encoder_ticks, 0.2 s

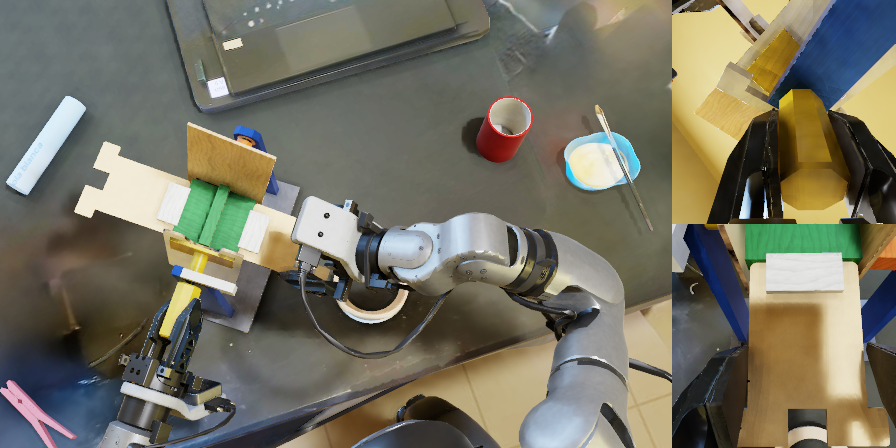R joints -47 -45 20 -25 79 66 -20, 319 -40 162, 58 54 -60, 69 -72 1, 65. L joints -9 46 -2 -15 105 -22 25, 317 98 172, 69 -73 1, 60 56 -57, 26. Camera 96 35 979, 26 -15 -95, -49 -87 0
1508,1541,2271,1759,2946,2804,1821,65,1941,2576,2020,1882,3242,1798,2337,26

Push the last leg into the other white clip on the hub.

1500,1546,2272,1762,2948,2801,1817,79,1937,2577,2019,1884,3238,1790,2348,0
